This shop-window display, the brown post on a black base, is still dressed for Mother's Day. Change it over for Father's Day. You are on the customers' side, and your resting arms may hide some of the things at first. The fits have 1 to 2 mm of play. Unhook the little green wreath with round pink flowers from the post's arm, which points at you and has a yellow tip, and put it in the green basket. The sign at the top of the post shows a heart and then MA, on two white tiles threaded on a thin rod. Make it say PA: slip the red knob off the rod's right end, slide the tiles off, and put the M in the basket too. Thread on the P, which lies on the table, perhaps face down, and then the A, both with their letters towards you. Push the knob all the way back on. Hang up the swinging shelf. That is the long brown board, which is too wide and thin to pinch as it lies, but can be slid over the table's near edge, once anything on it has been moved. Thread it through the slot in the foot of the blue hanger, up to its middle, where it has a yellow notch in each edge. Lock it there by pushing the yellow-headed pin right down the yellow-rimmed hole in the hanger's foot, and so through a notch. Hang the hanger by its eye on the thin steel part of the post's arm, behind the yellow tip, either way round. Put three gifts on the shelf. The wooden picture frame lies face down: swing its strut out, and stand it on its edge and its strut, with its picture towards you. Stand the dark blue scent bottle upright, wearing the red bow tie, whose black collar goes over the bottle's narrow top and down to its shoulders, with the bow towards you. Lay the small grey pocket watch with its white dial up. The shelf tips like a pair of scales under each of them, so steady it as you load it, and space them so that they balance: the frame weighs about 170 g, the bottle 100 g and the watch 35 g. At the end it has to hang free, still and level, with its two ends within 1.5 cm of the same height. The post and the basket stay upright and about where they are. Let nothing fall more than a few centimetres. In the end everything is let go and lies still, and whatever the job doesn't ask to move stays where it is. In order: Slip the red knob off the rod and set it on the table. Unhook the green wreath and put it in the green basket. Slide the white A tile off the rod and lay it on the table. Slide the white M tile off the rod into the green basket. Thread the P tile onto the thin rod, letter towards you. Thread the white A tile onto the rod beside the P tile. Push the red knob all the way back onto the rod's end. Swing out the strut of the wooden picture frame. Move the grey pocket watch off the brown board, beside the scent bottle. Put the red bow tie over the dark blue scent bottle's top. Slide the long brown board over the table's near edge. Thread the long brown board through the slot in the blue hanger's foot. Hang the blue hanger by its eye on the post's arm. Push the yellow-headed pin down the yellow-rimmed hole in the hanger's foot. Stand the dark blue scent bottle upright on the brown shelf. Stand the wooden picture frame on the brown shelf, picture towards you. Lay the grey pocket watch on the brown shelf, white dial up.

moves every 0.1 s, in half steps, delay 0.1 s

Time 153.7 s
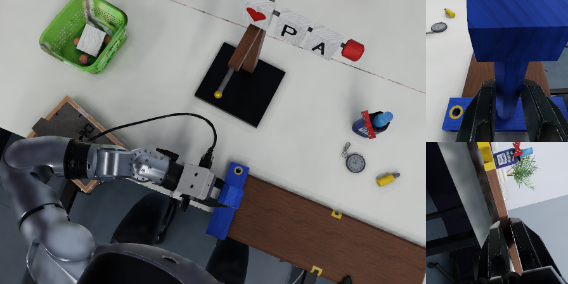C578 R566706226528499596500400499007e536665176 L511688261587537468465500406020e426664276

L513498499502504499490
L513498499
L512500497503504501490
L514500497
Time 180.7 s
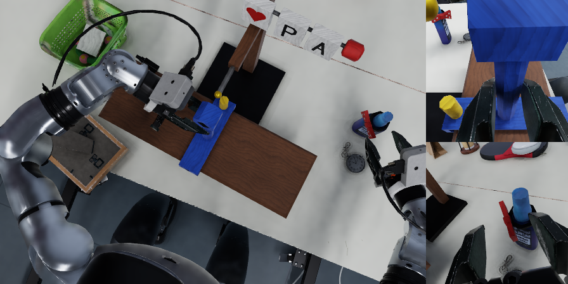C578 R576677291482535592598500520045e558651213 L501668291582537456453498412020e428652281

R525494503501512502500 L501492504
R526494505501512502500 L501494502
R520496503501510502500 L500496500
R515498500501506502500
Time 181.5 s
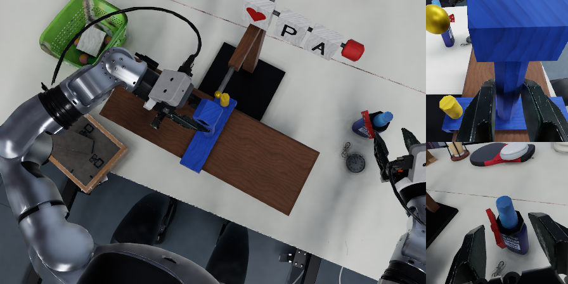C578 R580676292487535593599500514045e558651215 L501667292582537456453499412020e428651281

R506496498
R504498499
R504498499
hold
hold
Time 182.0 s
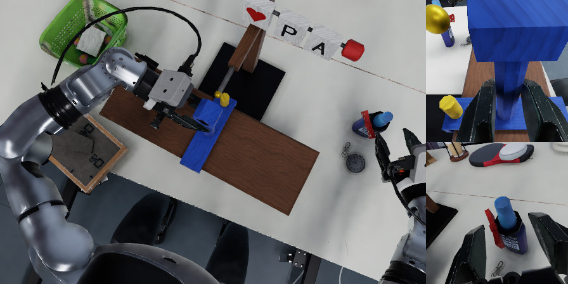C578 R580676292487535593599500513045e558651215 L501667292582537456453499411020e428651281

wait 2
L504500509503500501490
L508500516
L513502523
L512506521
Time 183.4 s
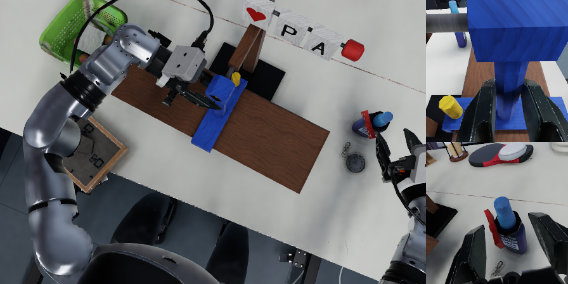C578 R580676292487535593599500513045e558651215 L506666302582536457453500411020e440651285

L508504516
L508504514
L507510508
L503516503
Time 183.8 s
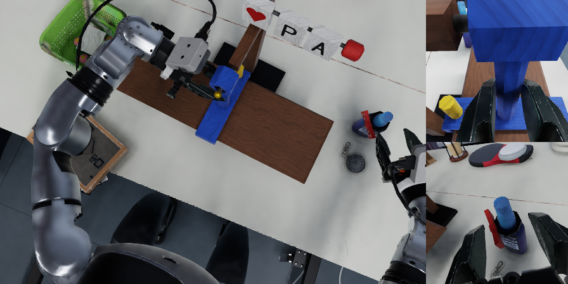C578 R580676292487535593599500513045e558651215 L508666305583536458455501411020e443651286

L502514499
L502510495
L502508495
L502508495
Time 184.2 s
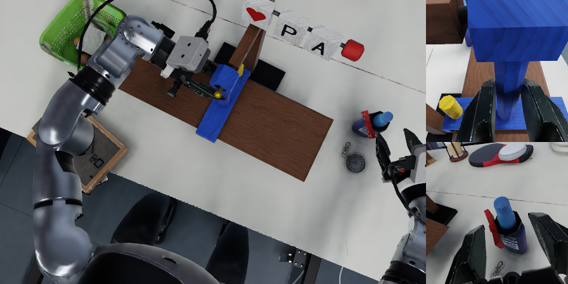C578 R580676292487535593599500513045e558651215 L508667306583536458454501411020e444651286

L502508495
L502508495
L502506495
L501504497
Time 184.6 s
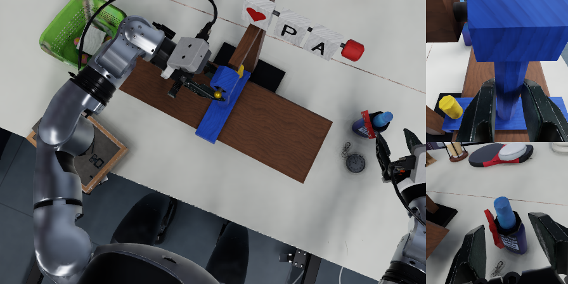C578 R580676292487535593599500513045e558651215 L508667305583537457454501411020e444651286

hold
hold
hold
L500500500500500500523
L500500500500500500523
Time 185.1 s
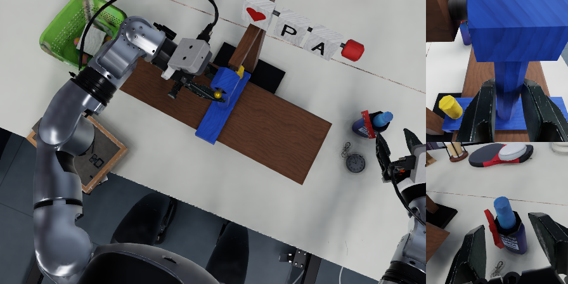C578 R580676292487535593599500513045e558651215 L508668305582537457453500412023e444651286

L500500500500500500519
hold
hold
hold
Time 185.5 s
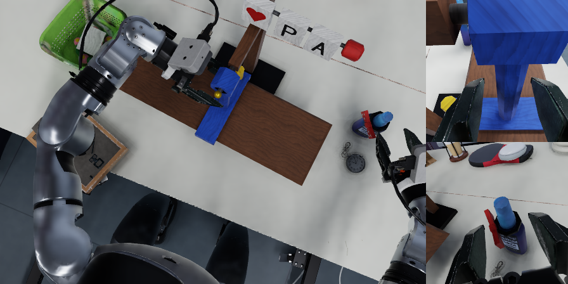C578 R580676292487535593599500513045e558651215 L508667305582537457453501412041e443651286

hold
L475492512504490499500
L450480526509480494500
L457478521509482494500
L464490501516494487513
L459504488527502481513
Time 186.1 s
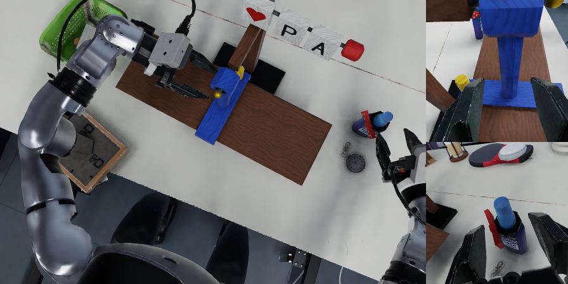C578 R580676292487535593599500513045e558651215 L501666308586538467462506408047e435652284

L444512477535504475508
L447508463540506471500
L449508451540502471500
L449506447538500472500
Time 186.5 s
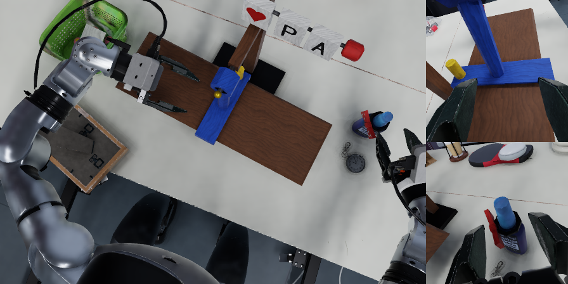C578 R580676292487534593599500513045e558651215 L489672304591532474464528411054e424655277

L460498453532500477500
L462500453528498478500
L459506450527494481500
L452512444527492481500
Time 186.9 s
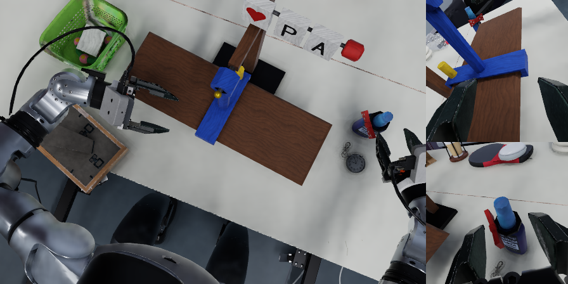C578 R580676292487534593599500513045e558651215 L481675295595525482472545415054e413654268

L452508439528492483500
L452508439526490483500
L451510435524490484500
L470504456517496489500
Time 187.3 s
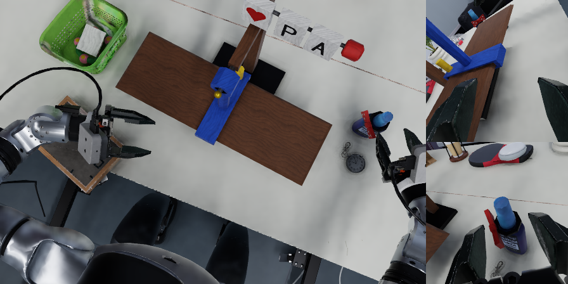C578 R580676292487534593599500513045e558651215 L472678286598518494484558420054e407650260

L469506454516494492500
L460514453516488492500
L447526435515486494500
L468510457515494494500
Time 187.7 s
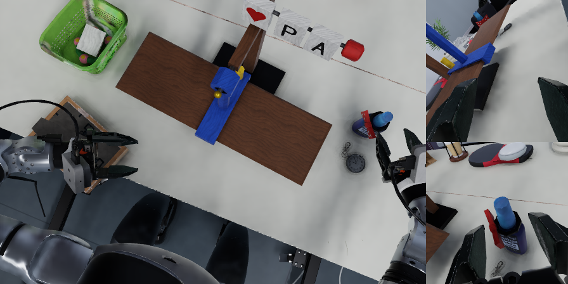C578 R580676292487534593599500513045e558651215 L465681278599514504495564424054e404647254

L469508459517492495500e484504453
L462514457517486495500e477520425
L446526446516480498500
L448522454524480501500
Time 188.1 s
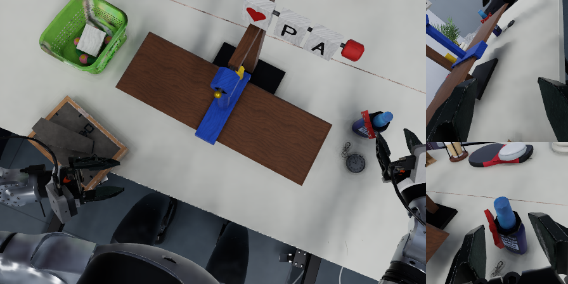C578 R580676292487534593599500513045e558651215 L458684270598509515504571430054e402649242

L443528447520478503500
L447530452516480507500
L443534454514478509500
L437538454513474510500
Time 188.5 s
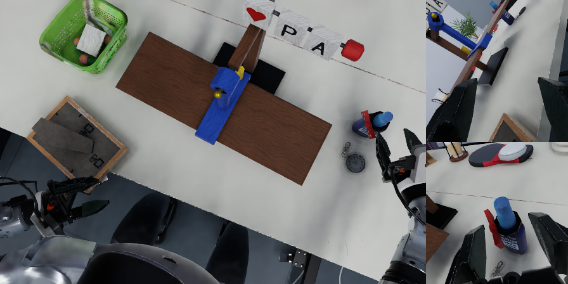C578 R580676292487534593599500513045e558651215 L449687264595505531515581443054e403657226

L450532461506480509500e520514447
L451532468507480512500e514498464
L448534471510476515500
L442538478517468515500
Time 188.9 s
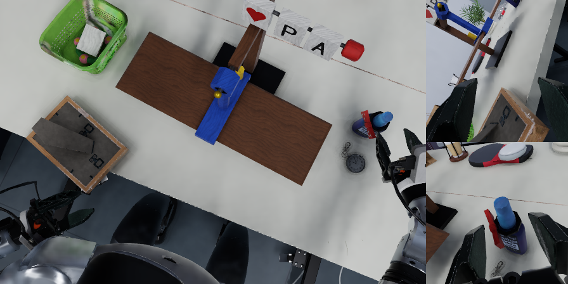C578 R580676292487534593599500513045e558651215 L441692260588503547521586454054e407661217

L438540484517468521500
L440538496518468523500
L443536503520466522500e505498490
L448534516520468522500e502502499
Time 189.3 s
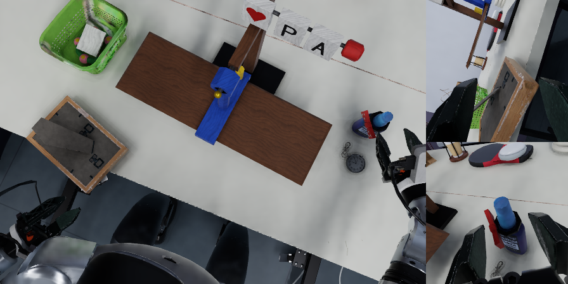C578 R580676292487534593599500513045e558651215 L432697261579504562520593469054e410664213

L450532522520468522500
L456528530520470522500
L461524526516474519500
L466520522512480519500
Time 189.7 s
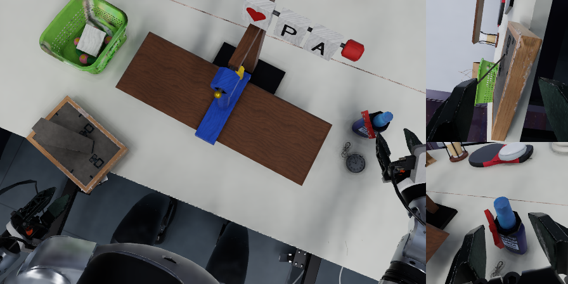C578 R580676292487534593599500513045e558651215 L425702268565501576512599489054e411668215

L472516515508484516500
L477514511505488513500
L481514507503490512500
L484514502500492511500
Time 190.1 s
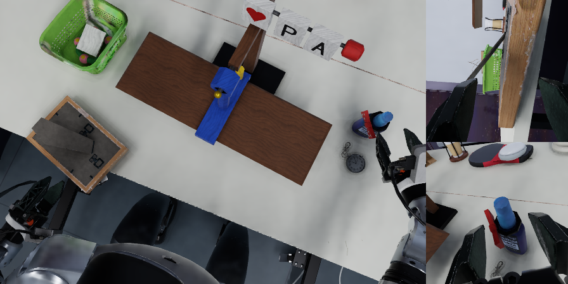C578 R580676292487534593599500513045e558651215 L422703273559499581507600497054e412671216

L485512500499492509500
L486512501499494509500
L487512501499494509500
L487512499499494509500
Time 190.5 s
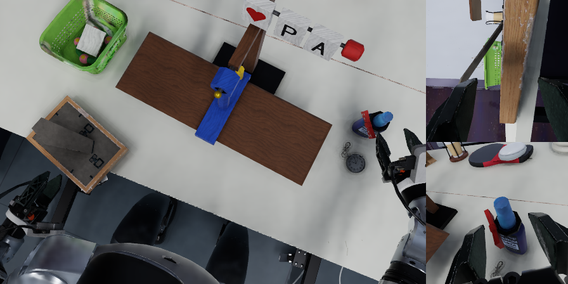C578 R580676292487534593599500513045e558651215 L421705276556498583503600501054e413673217

L489508494498496507500
L491508488495498504500e492488497
L494506485493500503500e491486495
L494506485494500502500
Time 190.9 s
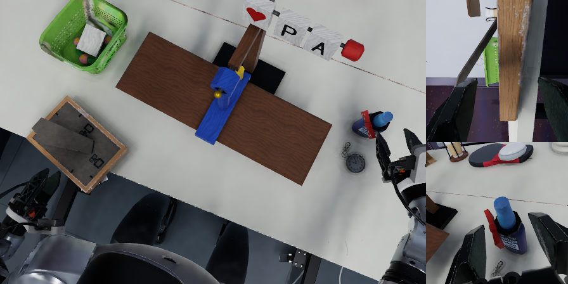C578 R580676292487534593599500513045e558651215 L420705277554497584501600502054e413673218

L494506485494500502500
L497506486494500502500
L497506488494500502500
L500502494
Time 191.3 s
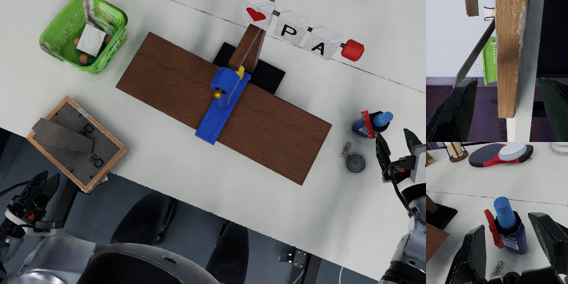C578 R580676292487534593599500513045e558651215 L419706276554500584500600500054e412672218

hold
hold
hold
hold
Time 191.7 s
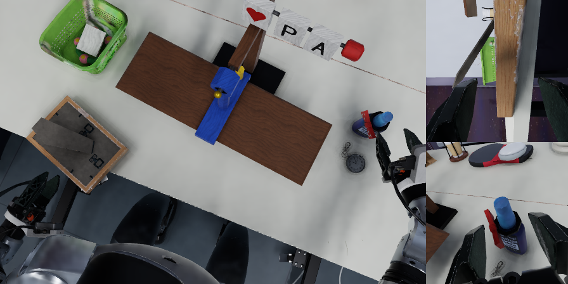C578 R580676292487534593599500513045e558651215 L419706275554500584500600500054e412672218

R499506513 L510500513500508500500
R497510525 L517500526500512500500
R496514529 L520502529500516500500
R497520520 L515504522498512501500
R498518516 L513504516496512501500
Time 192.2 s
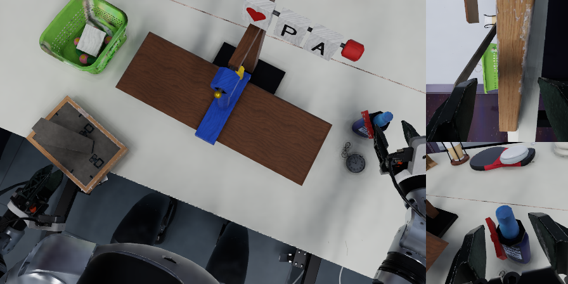C578 R580676296487533594599501513045e558653218 L422705280560499580500600501054e411673221

R497514514 L512504515498508501500
R495512515 L510504515498508501500
R495512515 L510504513498508501500
R496510512 L506504510498506501500
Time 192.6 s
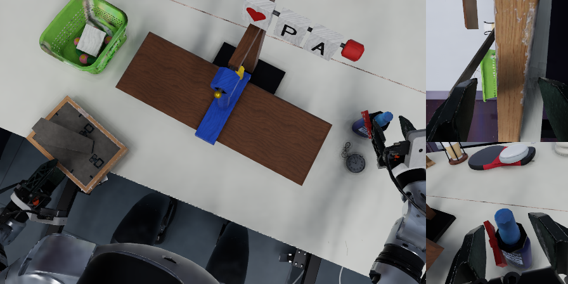C578 R579678299488533593599501513045e557654221 L424705283564499577500600501054e411673224

R497510510497500499484 L507504508498504501481
R497508510497500499484 L507502508498502501481
R495508509497498499462 L505502507498502501460
R495506504497498499470 L504498505502500499463
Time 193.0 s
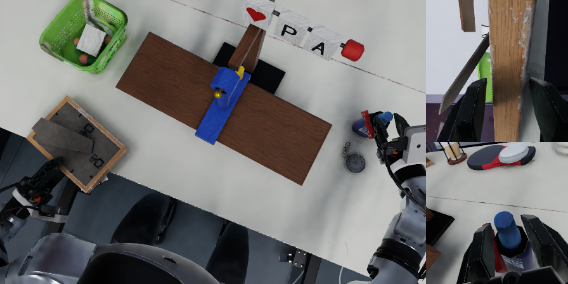C578 R579678300488533593599501513025e557654223 L425706283565501576500600499032e410674225

R496506501497498499481 L501500504500500500474
R496506501497498499481 L501498504500500500474
R498506501497498499482 L501498504500500500474
R496506501
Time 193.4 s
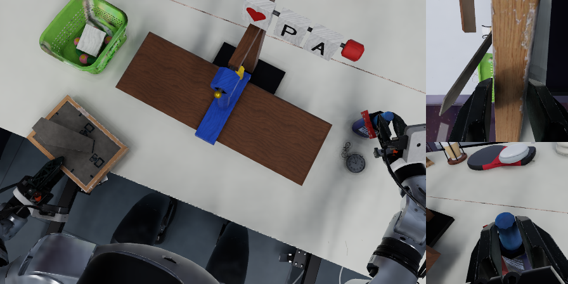C578 R579678300488534593599501513020e557654223 L425706284565500576500600499027e410674225

R496506501
R496506501
R498506501
R497504499
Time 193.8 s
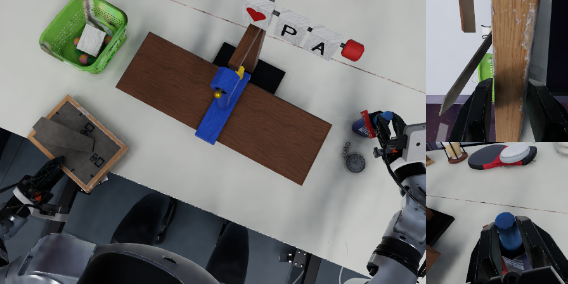C578 R579678301487534593599500514020e557654223 L425706284565501576500600499027e410674225

R497504499
R499504498
R499504498
R499504498
R499504498
R499504498
R499504498
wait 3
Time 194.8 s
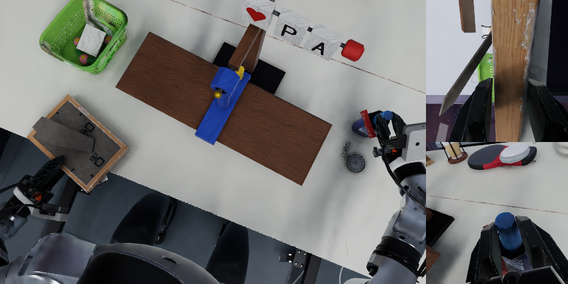C578 R579678301487534593599500514020e557654223 L425706284565501576500600499027e410672224

hold
R499472498 L496468491
R499440498500498500490 L495434483
R484404498502484499490 L513398501498500490490
R469368504511470496490 L536380531499500481490
R454364499513460495490 L556372549499500475490
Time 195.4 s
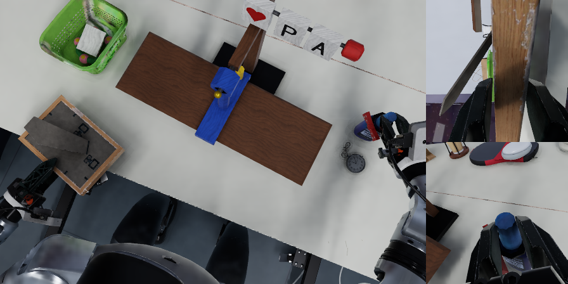C578 R577668299481538591598501520020e558649222 L426694284565502576502600495027e409667219

R447376491511458496490 L561374551496502474490
R447406486507464497490 L560392548496504474490
R448424488507470497490 L554410543495504476490
R446436489507472497490 L550426540496504478490
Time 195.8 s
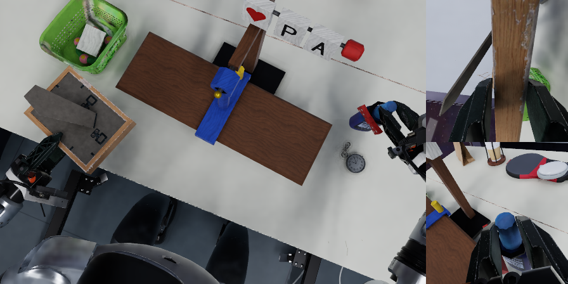C578 R568654297462537585591501541020e558642223 L436676292566496575515599492027e407663218

R457446495510478498490 L534450527496502484490
R454452497510478498490 L537456528493506483490
R444452499511476500490 L545458532490508480490
R426446499511470500490 L560450537489514477490
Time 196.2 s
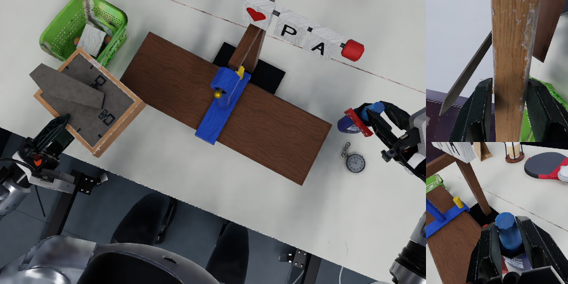C578 R560650296451538578585501553020e558640223 L444668297568494573523596487027e404660223

R419448502512466502490 L555456536485514474490
R412450507512464502490 L553464535483518474490
R421456507512468502490 L541472529482516477490
R421462512512468502490 L536480525481516479490
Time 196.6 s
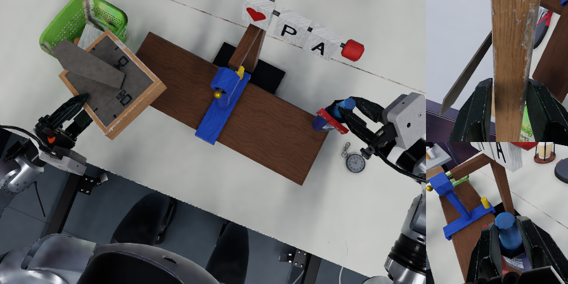C578 R547646297436536568573502568020e557640225 L454661303574490566535591475027e402658233

R418468515512468502490 L531486524479514480490
R424470515511470500490 L528486521482514481490
R452500508510480498490 L528488521479518480490
R474530506510488498490 L528488521475522480490
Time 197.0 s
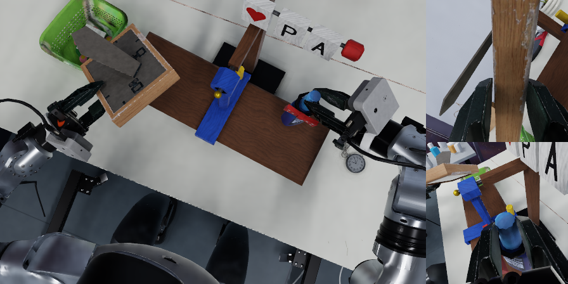C578 R535646299426535557562504578020e556641229 L459659307579489561541582461027e402656242

R484520504512494497490 L531486520470526478490
R489490504514496497490 L527488519468526478490
R493470505514496499490 L522490517466526479490
R497470503513498499490e500502504 L519490516467526481490
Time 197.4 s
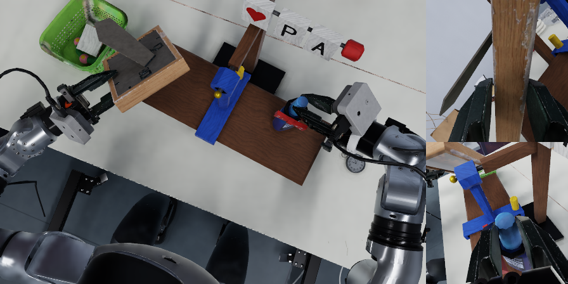C578 R533652299425536555560505580020e556643230 L465657310586490549542568440027e403655250

R498470505513498499490 L518492514466524483490
R498470505513500499490 L518490512466524483490
R497478503510498498490 L516492513465524488490
R498486501506498500490 L512490515463524489490
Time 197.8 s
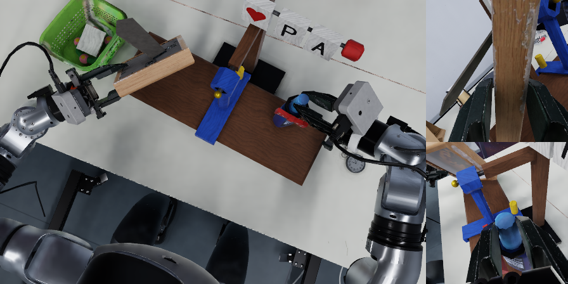C578 R533650299425534556560501580020e556644230 L469657312592491537537548420027e406655256

R498490501 L510488513464524490490
R500496500 L509488512464524490490
L509488512462524491490
L507486512463522493490
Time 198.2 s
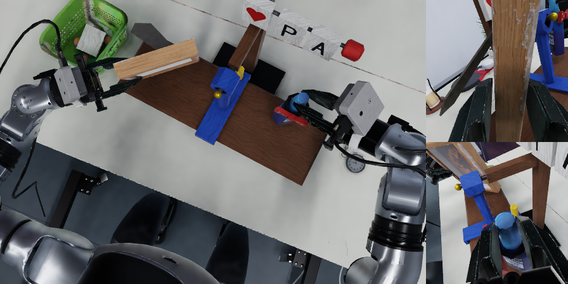C578 R533649299424533556560500580019e556643230 L471656313597493524525526407027e408656261

L506486510462522496490
L506486509463522498490
L506486509463522498490
L504486509463522498490
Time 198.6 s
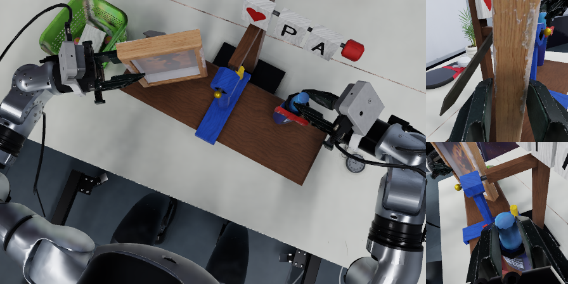C578 R533649299424533556560499580019e556643230 L473655314599496512512502401027e411656266

L501484508461522500490
L500484506460522503490
L498484507461522505490
L500486506461522505490
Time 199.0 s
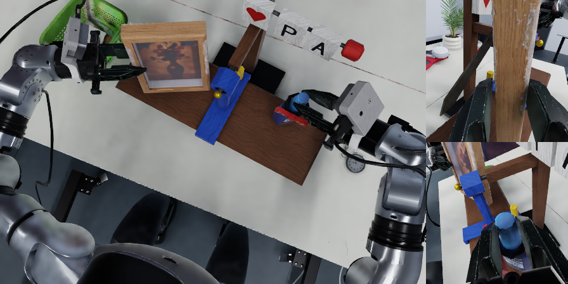C578 R533649299424533556560500580019e556643230 L475653315600498499498478403027e416654271

L498500505472514505490
L495514504484506504490
L495514504
L497506503502502499490
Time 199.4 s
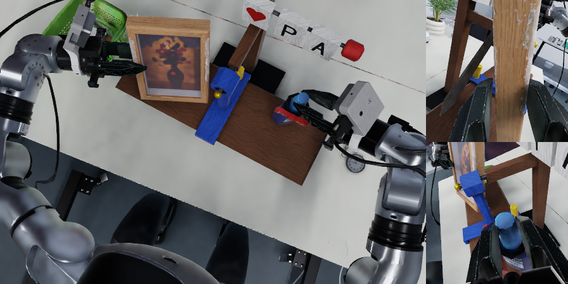C578 R533649299424533556560500580019e556643230 L475656316600500493493463407027e419654275

L497502503502502499490
L499502503
L499504503502502499490
L499498503
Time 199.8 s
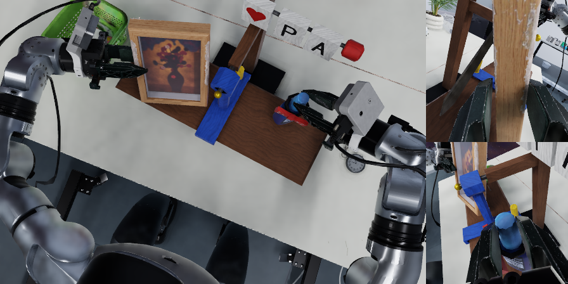C578 R533649299424533556560500580019e556643230 L475659316600500492492461408027e420655275

L500492504
L499486503507500497490
L499484503507502497490
L499482503507502497490
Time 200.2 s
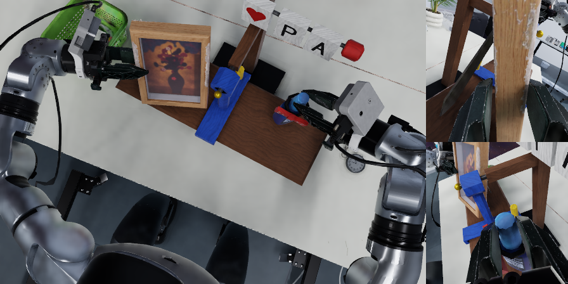C578 R533649299424533556560500580019e556643230 L474660316600500492492460409027e420656275

L499482503507500497490
L499488503
L499490503
L500492500
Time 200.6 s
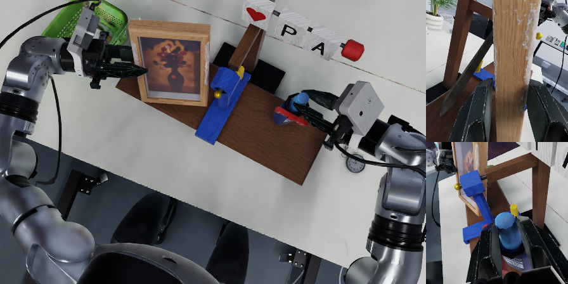C578 R533649299424533556560500580019e556643230 L475658316600500491492462408027e420655275

L500494500
hold
hold
hold
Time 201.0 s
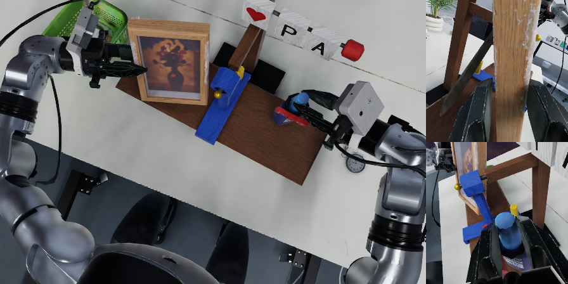C578 R533649299424533556560500580019e556644230 L474658316600499491492463407027e420656275

hold
R503512501500502500490 L496512501500502500490
R507522502498504501490 L494524500
R505520502 L494526502
R501514502 L497528499
R498514501 L500526500
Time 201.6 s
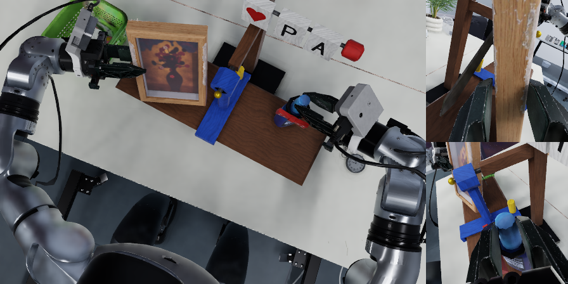C578 R534652299425533557561502579019e557645230 L474660316600499491491464407027e421656275

R498510501 L502522499
R498498501499500492490 L502518499
R498490501495500487490 L503518497495500498490
R499488498492500486490 L503520497494502496490
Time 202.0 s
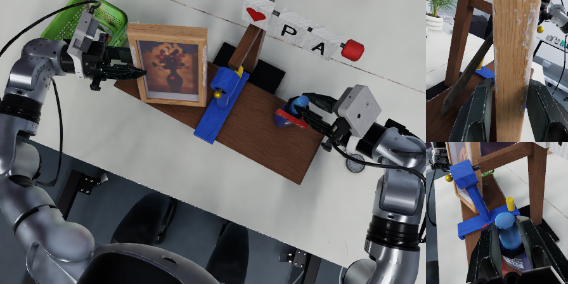C578 R534652300426536557561500579019e556645230 L474662316600499491491464407027e421658275

R501496497494500491490 L506518498493502492490
L504518499493500492490
L504514499496500495490
L502510499
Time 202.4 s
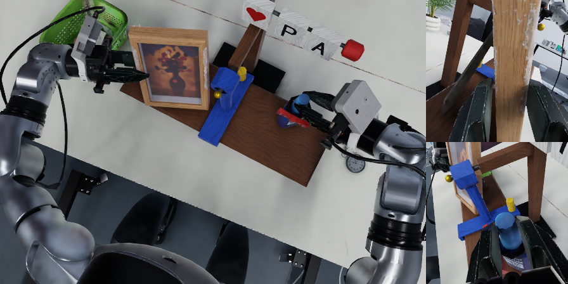C578 R534652299427539557561500579019e556643230 L474664316599494490489462408027e422660275

L502510499
L502510499
L502510499
L502510499
